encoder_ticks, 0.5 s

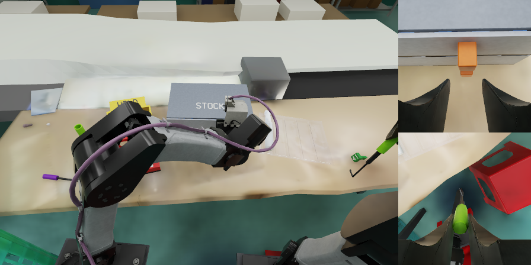R joints -39 85 110 -87 -6 -10, 222 -393 312, 44 -21 -87, -45 -89 -1, 17. L joints -54 112 71 -4 -46 -37, 365 -82 82, 87 4 -49, 5 -100 1, 41. Camera -69 -6 628, 64 3 -77, 7 -100 2
1603,3014,3305,1054,1979,1932,17,1437,3319,2851,2002,1523,1632,41

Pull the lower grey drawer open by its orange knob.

1603,3014,3305,1054,1979,1932,0,1432,3353,2857,2001,1513,1611,42
